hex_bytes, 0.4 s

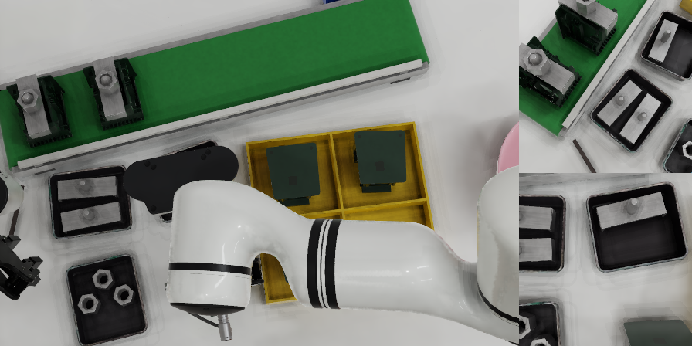R -42 902 103, -1 100 6, 97 0 22, 50. L -238 833 123, 16 97 18, 74 0 -67, 24. Camera 950, 0 97 24, 100 0 0

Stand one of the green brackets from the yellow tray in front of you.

8597FD82C8078027FC0018008008008008008009D0
